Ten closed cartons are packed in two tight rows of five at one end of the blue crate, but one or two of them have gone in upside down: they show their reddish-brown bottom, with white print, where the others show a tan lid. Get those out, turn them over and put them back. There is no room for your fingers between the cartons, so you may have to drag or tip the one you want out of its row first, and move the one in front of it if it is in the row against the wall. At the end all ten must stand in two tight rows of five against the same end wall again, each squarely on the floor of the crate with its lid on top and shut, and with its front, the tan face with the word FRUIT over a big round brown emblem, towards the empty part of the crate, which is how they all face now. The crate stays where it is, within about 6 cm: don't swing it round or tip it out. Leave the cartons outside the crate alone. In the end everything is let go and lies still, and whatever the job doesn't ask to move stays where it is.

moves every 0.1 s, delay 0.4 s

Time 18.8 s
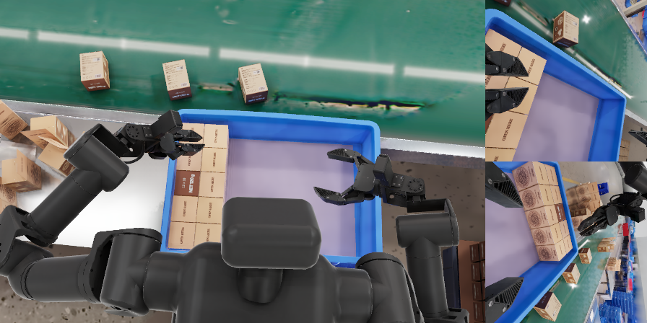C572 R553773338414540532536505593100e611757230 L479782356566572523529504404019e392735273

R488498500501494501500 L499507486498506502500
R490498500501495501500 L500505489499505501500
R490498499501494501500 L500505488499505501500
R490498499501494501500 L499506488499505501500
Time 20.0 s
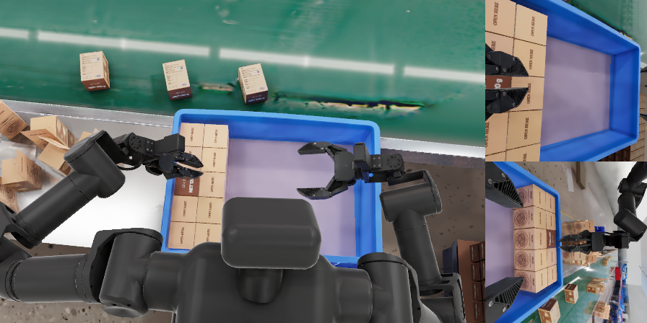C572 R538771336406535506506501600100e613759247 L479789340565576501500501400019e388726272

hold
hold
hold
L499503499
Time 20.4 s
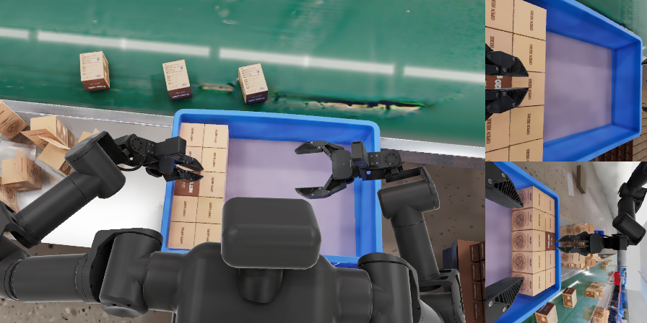C572 R537771336406534503503501600100e613760248 L479789338564577498497500400019e387725272

L499505497
L498508496
L498508496
L498508496
L499508495499501500500
L499508496
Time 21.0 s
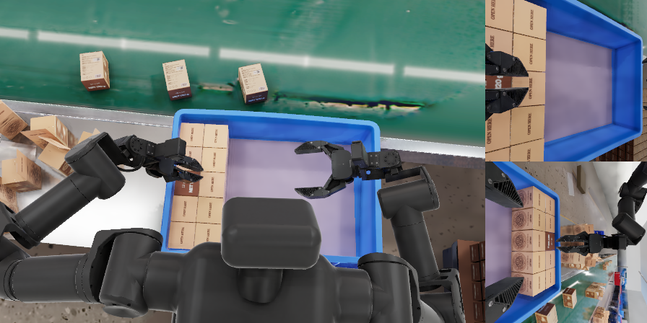C572 R537771336406534503503501600100e613760249 L479790337564577499497501400019e387725272

L499508496
L499507498
L499509497
L499510496
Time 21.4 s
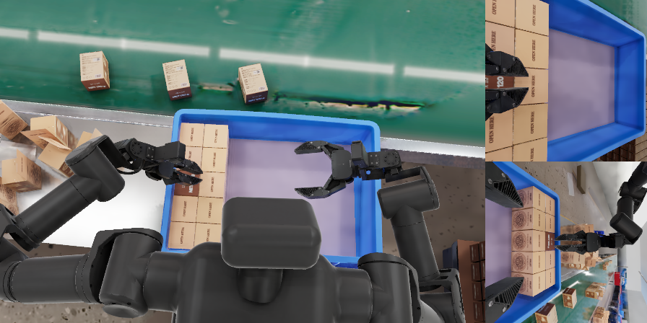C572 R537771336406534503503501600100e613760249 L478793336564577498496500400019e387725271

L500509496
L500509497499501499500
L500509498
L500508500
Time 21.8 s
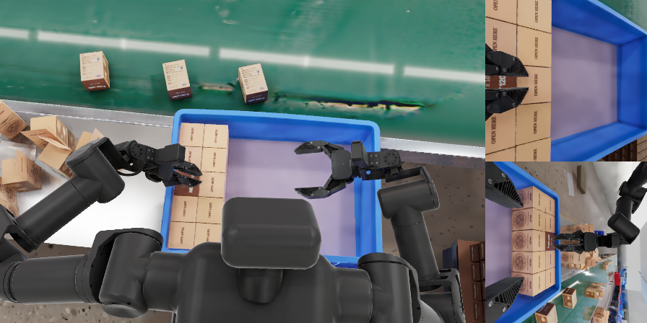C572 R537771336406534503503501600100e613760249 L477796336564577498496501400019e387726270

L500507500
L500506501
L499505501
L500505500
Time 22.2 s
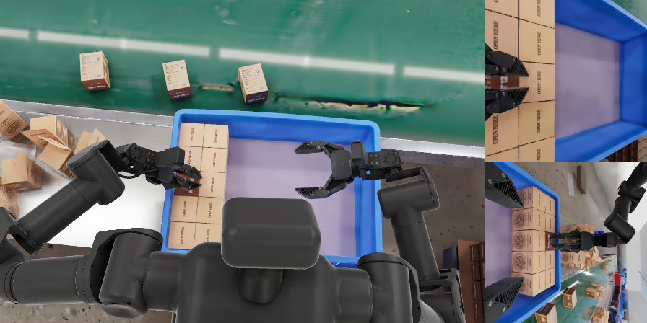C572 R537771336406534503503501600100e613760249 L477799335564577496495500400019e388727270

L500505500
L501506500
L500500500
L500500500
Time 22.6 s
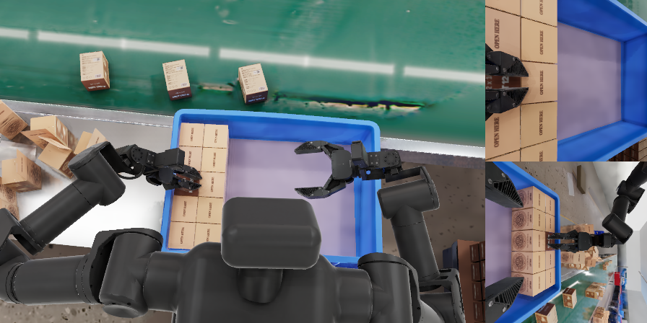C572 R537771336406534503503501600100e613760249 L477801335564576496495500400019e388728270

hold
hold
L503503499
L506505499
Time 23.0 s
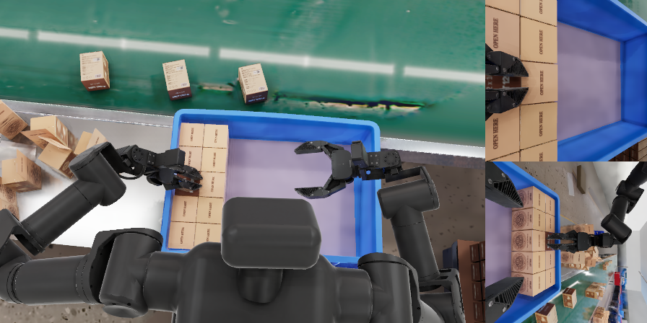C572 R537771336406534503503501600100e613760249 L477802335565576497495500400019e389729270

L508504499
L508504499
L511504499
L515504498
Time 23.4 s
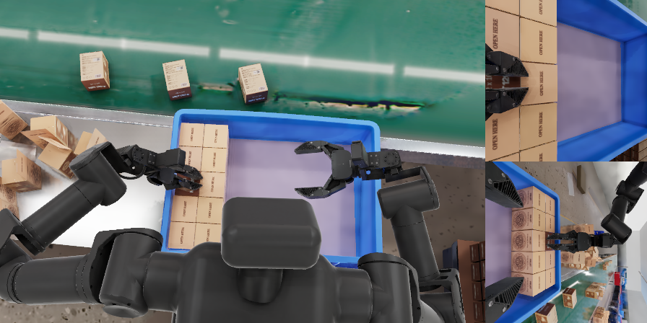C572 R537771336406534503503501600100e613760249 L478802335565576497495500400019e389730270

L519504498
L521504498
L522502498
L523501498
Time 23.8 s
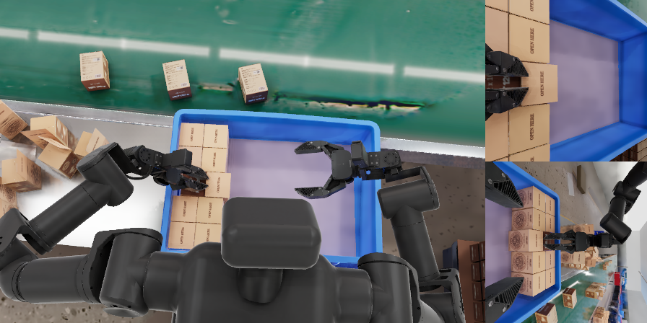C572 R537771336406534503503501600100e613760249 L482802335565576497495500400019e391733271

L514492499
L505483500
L484485502
L473491502
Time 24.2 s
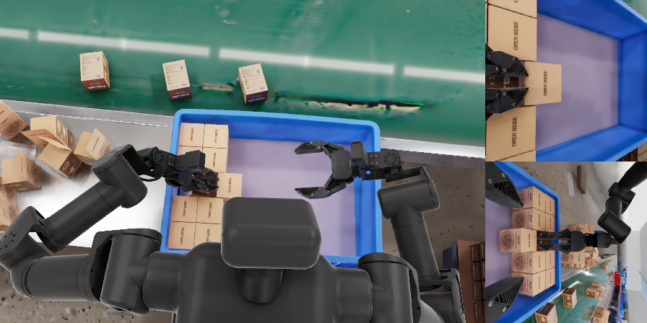C572 R537771336406534503503501600100e613760249 L490804334564577497495500400019e394739273

L469499501
L482501500
L485501500
L486500499
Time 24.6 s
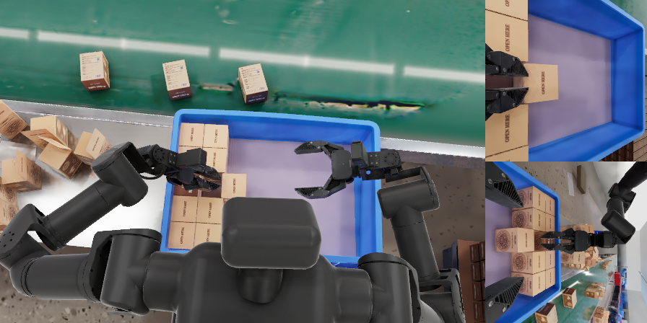C572 R537771336406534503503501600100e613760249 L489799334565576496494500400019e393737273

L484500500
L488500499
L490500499
L491501499
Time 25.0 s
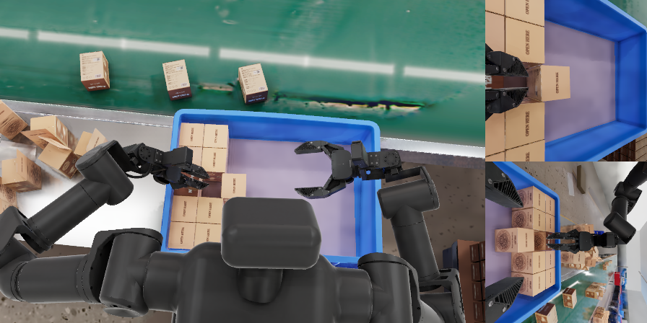C572 R537771336406534503503501600100e613760249 L481798335565576496494500400019e390731271

L491501500
L492500499
L492500499
L495501499
